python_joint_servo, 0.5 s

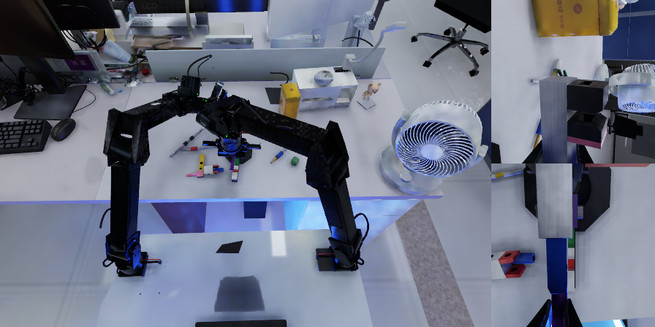R joints 51 116 105 -69 14 58, 302 8 125, 26 -3 -96, -13 -99 0, 10. L joints -18 129 100 -13 56 -45, 474 -9 131, 11 -92 -37, -4 -38 93, 20. Camera -195 -25 835, 54 0 -84, -3 -100 -1
right.servo_j([0.892, 2.031, 1.840, -1.203, 0.240, 1.007])
right.gripper.move(0.010)
left.servo_j([-0.309, 2.245, 1.740, -0.232, 0.984, -0.786])
left.gripper.move(0.020)

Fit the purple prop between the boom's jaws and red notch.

right.servo_j([0.933, 1.970, 1.687, -1.045, 0.351, 1.012])
right.gripper.move(0.000)
left.servo_j([-0.308, 2.244, 1.740, -0.232, 0.986, -0.786])
left.gripper.move(0.019)
